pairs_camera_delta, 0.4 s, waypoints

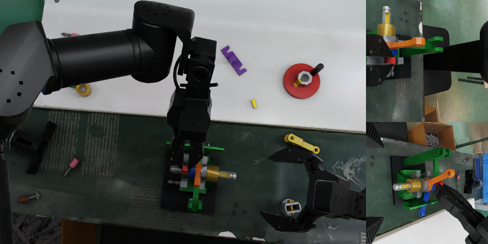R 166 134 768, -69 0 72, 19 -96 18, 108. L 7 84 782, -5 74 67, -99 -11 6, 11. Camera 893, 0 -19 -98

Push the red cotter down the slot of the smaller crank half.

R: position x=+0 y=+0 z=+0 grip=+1 | L: position x=+0 y=+0 z=+1 rotation rx=+0.1 ry=-0.1 rz=-0.1 grip=+16
